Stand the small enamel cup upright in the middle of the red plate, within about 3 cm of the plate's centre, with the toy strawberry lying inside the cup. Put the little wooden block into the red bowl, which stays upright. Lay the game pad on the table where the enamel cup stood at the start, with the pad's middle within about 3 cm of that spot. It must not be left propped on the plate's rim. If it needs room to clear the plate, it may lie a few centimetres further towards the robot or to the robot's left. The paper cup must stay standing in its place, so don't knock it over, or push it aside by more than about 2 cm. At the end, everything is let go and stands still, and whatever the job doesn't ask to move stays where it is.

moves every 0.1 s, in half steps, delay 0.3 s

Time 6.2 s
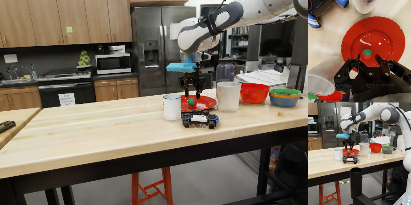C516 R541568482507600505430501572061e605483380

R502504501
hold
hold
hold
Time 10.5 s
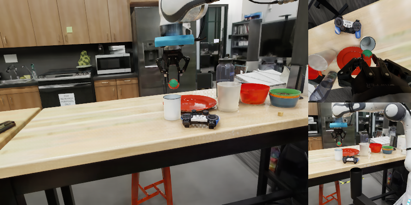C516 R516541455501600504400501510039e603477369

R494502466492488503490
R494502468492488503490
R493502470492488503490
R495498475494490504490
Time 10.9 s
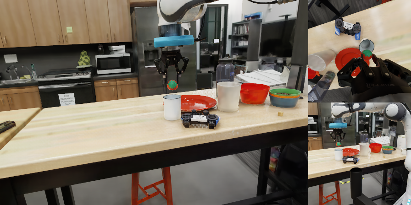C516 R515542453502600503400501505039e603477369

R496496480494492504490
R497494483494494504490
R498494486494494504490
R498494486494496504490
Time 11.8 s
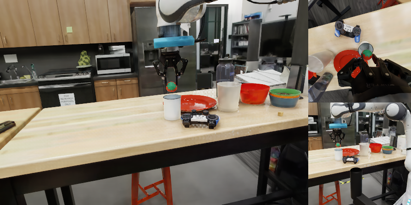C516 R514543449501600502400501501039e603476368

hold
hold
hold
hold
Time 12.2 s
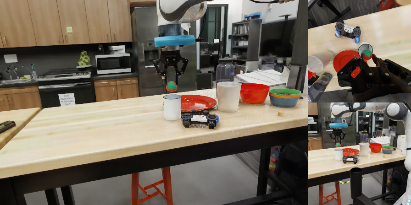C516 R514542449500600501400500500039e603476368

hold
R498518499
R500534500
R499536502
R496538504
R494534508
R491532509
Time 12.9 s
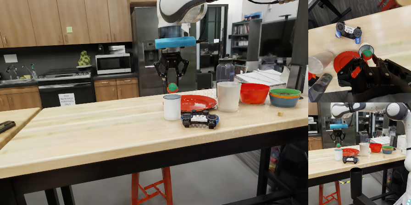C516 R515544448502600500400502499039e603476368

R491530509
R490526511
R492518512
R492518512
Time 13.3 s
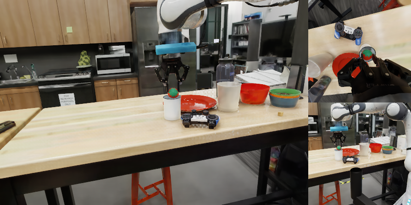C516 R515549447502600499400502499039e604476368

R491518513
R492522512
R490518511
R489512513
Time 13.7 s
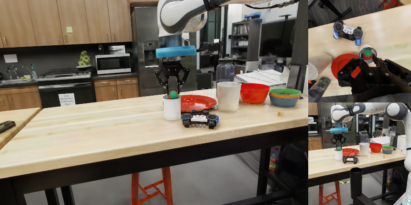C516 R515552447502600499400502499039e604476368

R489506513
R489504513
R489504513503502504540
R491504513503502504540
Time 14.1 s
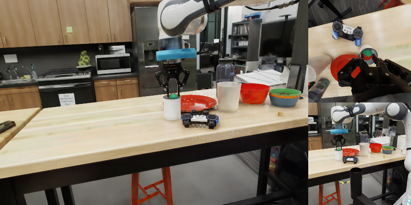C516 R515554447502600499400502499039e604476368

R492504512503502504540
R494506508501502503540
R496506504500502500531
R496504503500500500522
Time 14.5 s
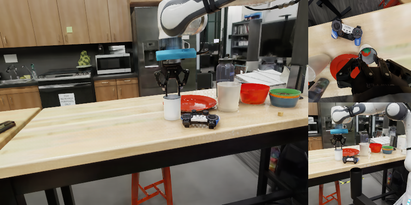C516 R515554448501600500400501499051e604476368

R495502502500500500512
R496502500
hold
hold
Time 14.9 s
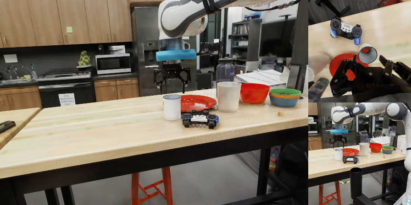C516 R514554449500600500400500500087e604476368

hold
hold
hold
hold
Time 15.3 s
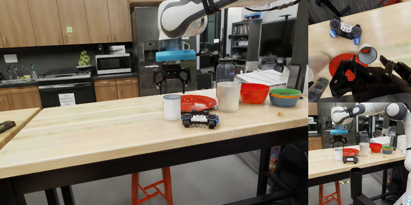C516 R514554448501600500400501499088e603476368

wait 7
R500510500
R500520500
R500526500
R502528501
R503526499
R505526498
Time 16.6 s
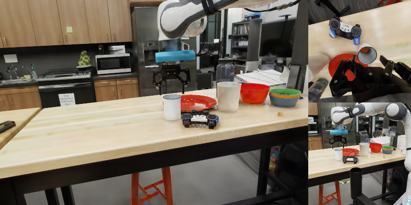C516 R514555449500600500400500500088e603476368

R506524496
R507522495
R507516495
R509510495
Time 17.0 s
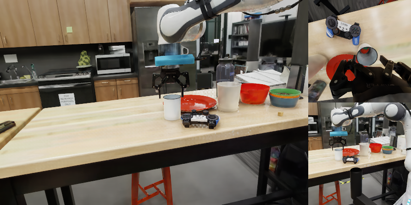C516 R513559449500600500400500500088e602477370

R509506495
R509504495
R509504495
R509504495
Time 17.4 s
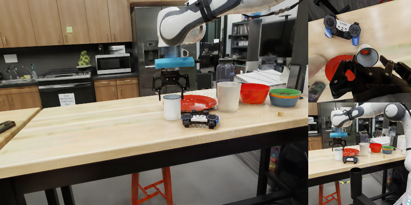C516 R513561449500600500400500500088e602477370

R509502495501500498460
R509500495501500498460
R506496496503500499460
R506494496503500499460
R505494498503500499460
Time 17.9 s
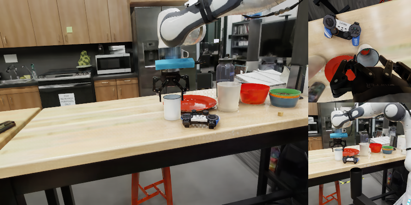C516 R513562449500600499400500500080e602477370

R505494498501500498460
R502494501500500500460
R501496503
hold
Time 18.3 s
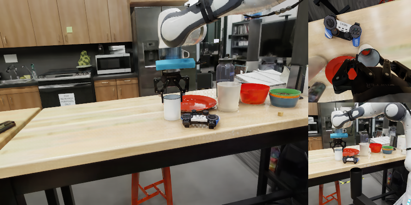C516 R514562448500600500400500500072e603477369

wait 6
R501470503500498500490
R501440503500494500490
R513422520500488500490
R526414533498482499490
R540432551496482498490
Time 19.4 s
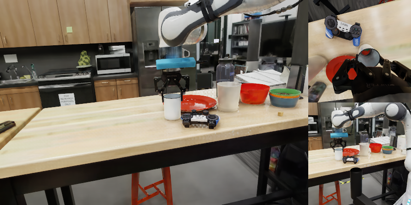C516 R514560449500600501400500500072e603476369

R548454566496482498490
R550476576496484498490
R548492579494484499490
R544504582494484499490
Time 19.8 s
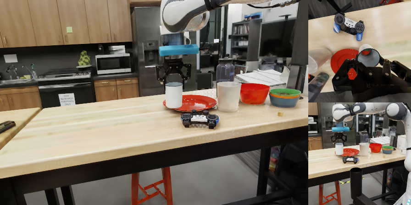C516 R517549454500600502400500494072e604476369

R541510585494484499490
R538516586494484499490
R538518586494484499490
R538524586494484499490
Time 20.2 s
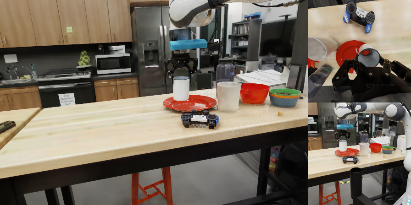C516 R526546465500600503401501488072e605477372

R535528582496484500490
R524524563496486500490
R517530551496488500490
R513532542496488498490
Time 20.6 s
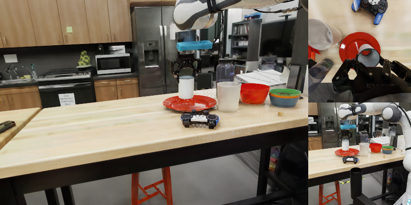C516 R533548476500600502402501482072e605481378

R511534537496488498490
R509528531496490498490
R505528525498492499490
R502528519498494499490
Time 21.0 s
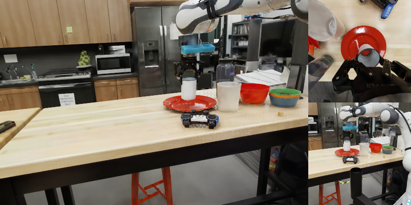C516 R537551483500600502403500478072e605484383

R499528515
R499528515
R499530515
R499530515
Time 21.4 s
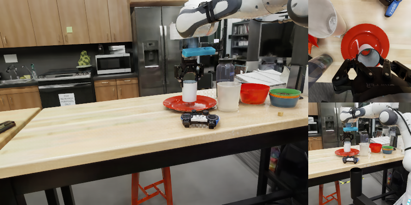C516 R538554485500600500403500476072e604486385

R499528515
R500524513
R501520512
R501516512
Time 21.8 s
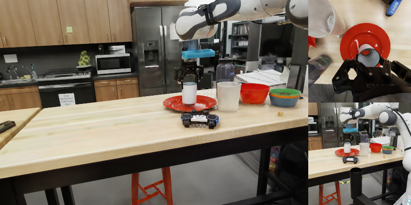C516 R538557485501600500403500476072e604487385

R501514512
R501512512
R501512512
R502512510502496501516
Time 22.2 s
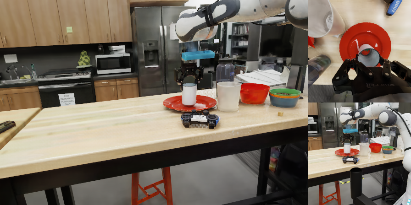C516 R537558485501600500403500475072e604487385

R503510508500498500516
R502506505500500500516
R499502502500500500510
hold
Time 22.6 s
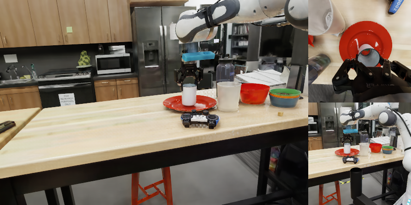C516 R538559486500600500403500474075e604487386

hold
hold
hold
hold
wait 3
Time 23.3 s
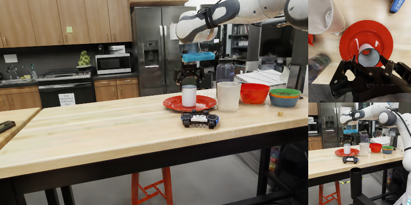C516 R538560487500600500404501474088e604488386

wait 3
R500470500
R500440500
R501432476500492500500
R502436450496482498500
R506448420496472498500
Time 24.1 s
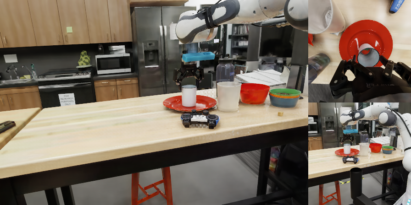C516 R537558487500600501404500474088e604487386

R511454401496466496500
R517462385496462496500
R521466376496458496500
R525470374496456496500
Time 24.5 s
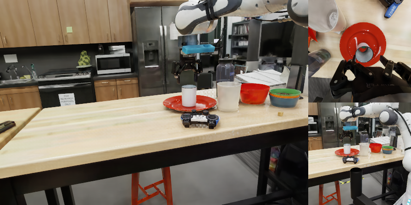C516 R535550484499600502406500466088e605485383

R525474374496456498500
R525482374496454500491
R522486375496454503491
R521494376496454503494
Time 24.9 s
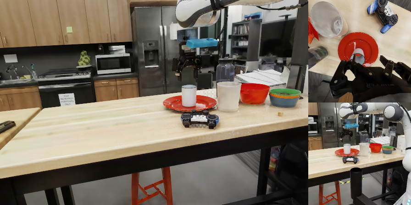C516 R534545473500600502414501450088e607479376

R521500376498454504500
R520508378498456504500
R521514381498456504500
R520526383498456504500
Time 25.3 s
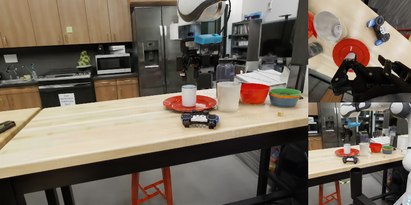C516 R535542456502600501430502428079e611472364

R519534389499456506500
R518528415499468506500
R518530427499472506500
R516530436499474506500
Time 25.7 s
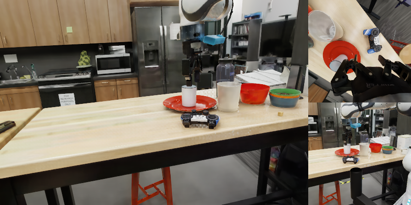C516 R535544441502600501449502414080e615468354

R513532442499474506500
R511526450499480506500
R510524458497486505500
R509522469497492505500
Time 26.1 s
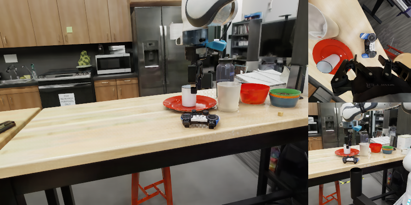C516 R536549433502600501463502407080e617466347

R508520475499496506500
R507520477499498506500
R506518479499498506500
R504516478499498506500
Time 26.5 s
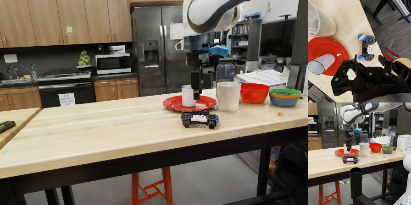C516 R537553429503600501470502405080e618465345

R504514478499498506500
R506510479497498505500
R505504480497500505500
R504500482497500505500
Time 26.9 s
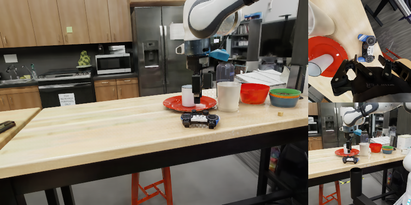C516 R537557429502600501472502404080e618465345

R504498484499500506500
R504498484499500506500
R504498484499500506500
R505496485
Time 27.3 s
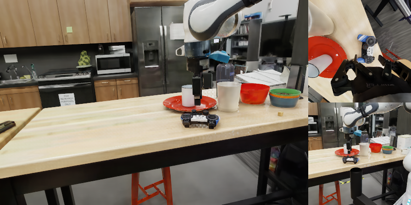C516 R537558428503600501472502404080e618465345

R506496487
R505496494
R505498498
hold
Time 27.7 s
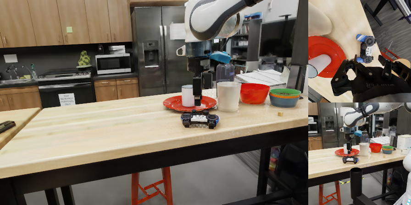C516 R537558427501600501472501404080e619465344

hold
R496502503
R496502503
R495502502
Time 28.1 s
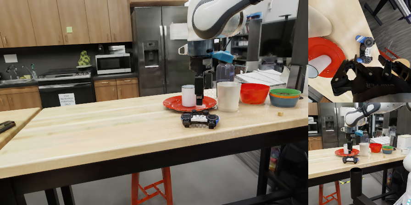C516 R538557426500600501472501404080e620465342

R496502503
R496502503
R496502503
R496502503
R498524504
R498546504
R498562504
R502566501
R502558501499498497500
R503538499
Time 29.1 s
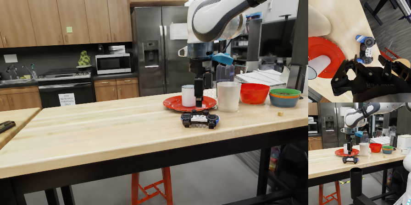C516 R537560426499600501472501404080e619465343

R504528502
R504524502
R505522503
R505522503
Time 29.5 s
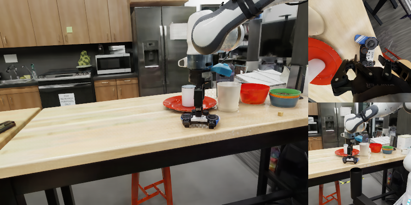C516 R537568426499600499472499404080e618466346

R505522503
R505522503
R505522503
R507518504
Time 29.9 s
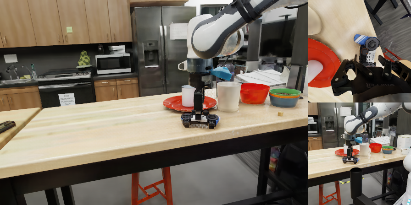C516 R537571426499600499472499404080e617466347

R507512504
R506506505
R506502505
R506502505
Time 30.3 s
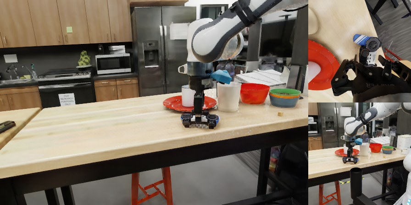C516 R537574426499600499472498404080e617466348

R506502505
R504502502503500499460
R502500501503500499460
R503500499500502500460
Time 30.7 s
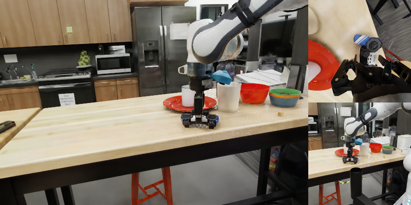C516 R537575426499600499473499404080e617466348

R501498498500502500460
R501498498500502500460
R501498498500502500460
R501498498500502500460
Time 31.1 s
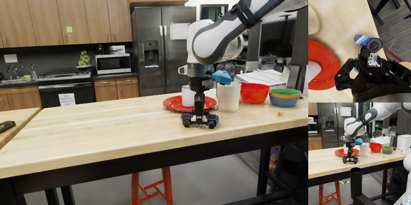C516 R537575427500600500474500403059e616466348

hold
hold
hold
hold
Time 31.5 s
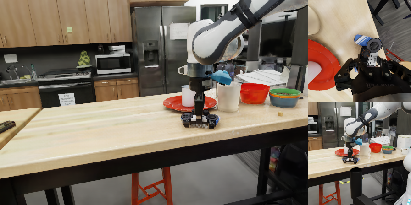C516 R537575427500600500473500404059e617466348

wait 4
R497472501
R493446505
R476430517500502500490
R459422529498504499490
R442434540
R432450551496504498490
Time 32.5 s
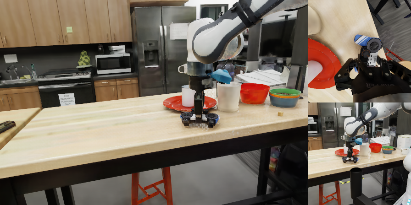C516 R537573427499600501473501404059e617466347

R422474559495504497490
R416492566493504496490
R413512568493504496490
R416522566493504496490
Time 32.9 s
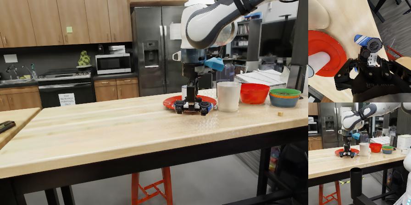C516 R530562431498600503471503404059e615467349

R436522553493504496490
R449530544493504496490
R460530536495502497490
R467530531496502496490
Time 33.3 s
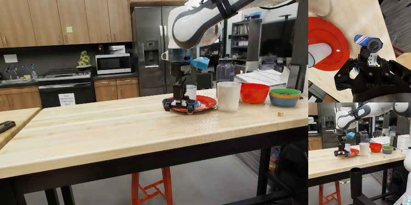C516 R520563439498600503469502405059e609471359

R474524525
R481522520
R488520516
R493520514
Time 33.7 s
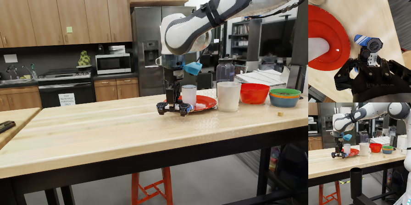C516 R515568442499600502468501405059e605474366

R495520515
R495522515
R493522514
R493520514
